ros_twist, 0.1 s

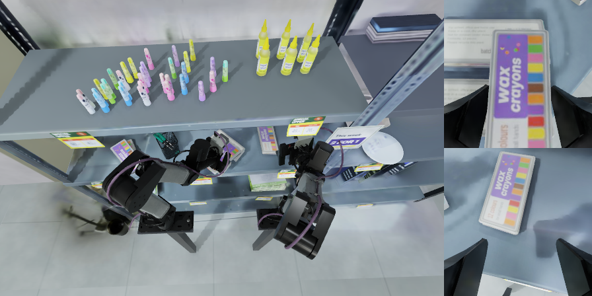R 268 -273 90, 89 24 -38, 25 -97 -1, 86. L 264 6 53, 62 -63 -46, -71 -70 1, 74. Camera -199 15 880, 52 -1 -85, -3 -100 -1

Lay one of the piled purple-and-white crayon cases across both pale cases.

right_twist: {linear: {x: 0.000, y: 0.000, z: 0.000}, angular: {x: 0.00, y: 0.00, z: 0.00}}
right_gripper: {position: 0.087}
left_twist: {linear: {x: 0.001, y: -0.012, z: -0.028}, angular: {x: 0.03, y: 0.03, z: 0.00}}
left_gripper: {position: 0.060}
